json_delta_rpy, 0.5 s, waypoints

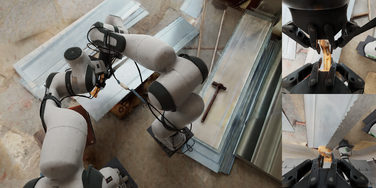R 438 -93 447, -30 63 -72, -91 -42 0, 41. L 417 -56 445, -1 -3 -100, -91 -42 2, 40. Camera -17 -17 1343, 25 -21 -94, -64 -77 0

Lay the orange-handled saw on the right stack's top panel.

{"right": {"position": {"x": 0.1, "y": -0.1, "z": -0.5}, "rotation": {"roll": 0.0, "pitch": -0.1, "yaw": 0.0}, "grip": 0.01}, "left": {"position": {"x": -0.1, "y": -0.7, "z": 12.5}, "rotation": {"roll": -0.1, "pitch": 0.0, "yaw": 0.0}, "grip": 0.63}}
